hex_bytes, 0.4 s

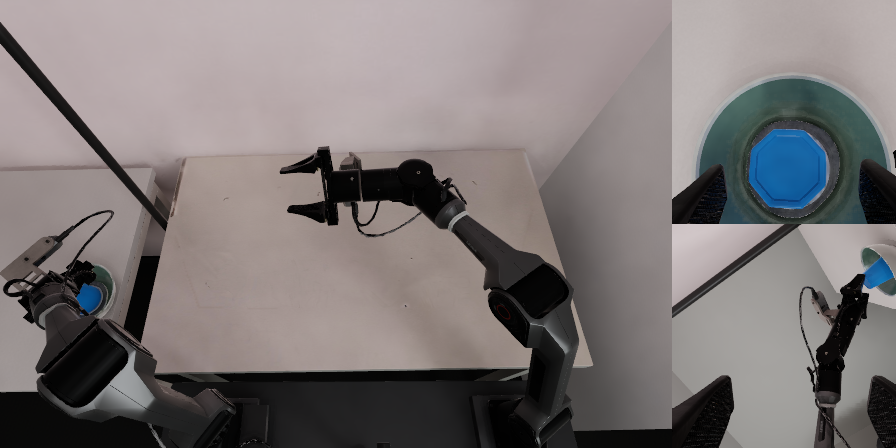R -94 582 388, -99 12 1, 10 84 -54, 73. L -596 787 276, -47 82 33, 58 1 81, 76. Camera 894, -2 88 48, 100 2 0

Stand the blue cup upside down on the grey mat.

80080080080080080036081181263E80080080031C
